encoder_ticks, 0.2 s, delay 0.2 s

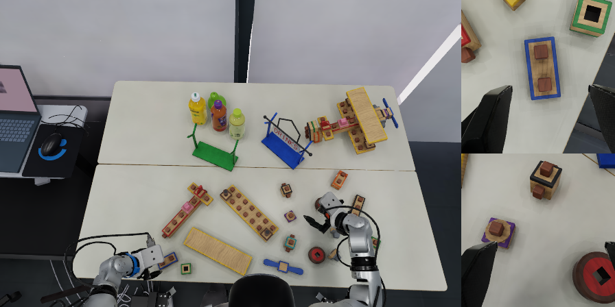R joints -26 -47 2 6 16 36 55, 326 -205 78, 54 53 -65, 70 -71 -1, 82. L joints 90 98 53 -1 -44 -20 -46, 151 289 75, 20 -42 -89, -93 -38 -3, 54. Camera 41 49 1048, 44 2 -90, 2 -100 -2
1750,1514,2071,2112,2226,2461,2679,82,3075,3159,2649,2037,1547,1823,1525,54

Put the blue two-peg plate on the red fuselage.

1750,1514,2071,2112,2226,2461,2679,81,3095,3216,2576,2089,1458,1777,1574,53
